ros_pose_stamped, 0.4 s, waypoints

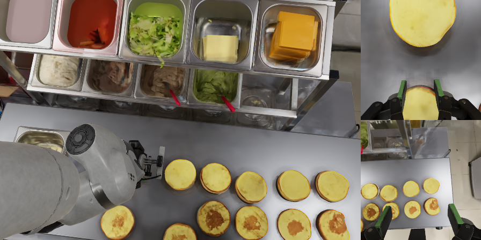R 351 -367 394, 49 -2 -87, -1 -100 2, 91. L 395 136 25, 9 -25 -96, -100 -5 -8, 50. Camera 180 -2 926, 40 4 -92, 11 -99 0
right_pose: {position: {x: 0.3507, y: -0.3675, z: 0.3943}, orientation: {x: 0.967, y: -0.002, z: 0.254, w: 0.010}}
right_gripper: {position: 0.0908}
left_pose: {position: {x: 0.3949, y: 0.1360, z: 0.0251}, orientation: {x: 0.714, y: -0.687, z: 0.119, w: 0.060}}
left_gripper: {position: 0.0498}

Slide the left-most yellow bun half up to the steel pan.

left_pose: {position: {x: 0.3926, y: 0.1841, z: 0.0252}, orientation: {x: 0.715, y: -0.686, z: 0.119, w: 0.060}}
left_gripper: {position: 0.0501}
